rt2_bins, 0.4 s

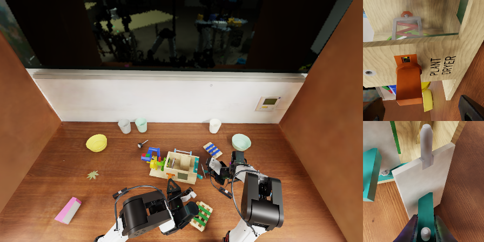R 345 -211 55, 34 61 -71, 90 -43 7, 12. L 283 -3 58, 95 30 -7, -8 2 -100, 64. Camera -57 -32 886, 69 -3 -73, -1 -100 3

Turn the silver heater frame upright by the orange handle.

0 130 133 127 128 127 128 254 119 127 126 130 134 128 81
